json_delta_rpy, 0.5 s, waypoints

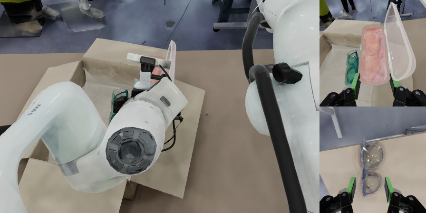R 688 -506 53, -1 -1 -100, -98 17 1, 58. L 425 -72 196, 79 -5 -62, -7 -100 0, 58. Camera -99 -88 826, 62 -1 -78, -1 -100 0

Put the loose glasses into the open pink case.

{"right": {"position": {"x": 4.9, "y": -2.5, "z": -43.3}, "rotation": {"roll": 0.2, "pitch": -0.1, "yaw": -0.3}, "grip": 0.67}, "left": {"position": {"x": 0.1, "y": 0.1, "z": 0.1}, "grip": 0.22}}
